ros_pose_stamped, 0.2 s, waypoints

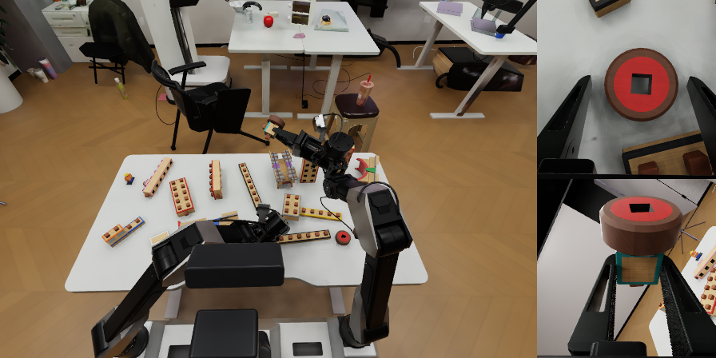R 450 -105 345, 48 85 20, 47 -6 -88, 31. L 325 -63 15, 70 -11 -71, -17 -99 -1, 73. Camera -86 -54 804, 62 -4 -78, -4 -100 1
right_pose: {position: {x: 0.4501, y: -0.1048, z: 0.3449}, orientation: {x: -0.632, y: 0.017, z: -0.361, w: 0.686}}
right_gripper: {position: 0.0310}
left_pose: {position: {x: 0.3247, y: -0.0626, z: 0.0152}, orientation: {x: 0.921, y: -0.081, z: 0.380, w: 0.026}}
left_gripper: {position: 0.0729}

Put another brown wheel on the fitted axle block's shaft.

right_pose: {position: {x: 0.4499, y: -0.1046, z: 0.3446}, orientation: {x: -0.631, y: 0.017, z: -0.362, w: 0.686}}
right_gripper: {position: 0.0000}
left_pose: {position: {x: 0.3289, y: -0.0629, z: 0.0125}, orientation: {x: 0.921, y: -0.079, z: 0.381, w: 0.031}}
left_gripper: {position: 0.0328}
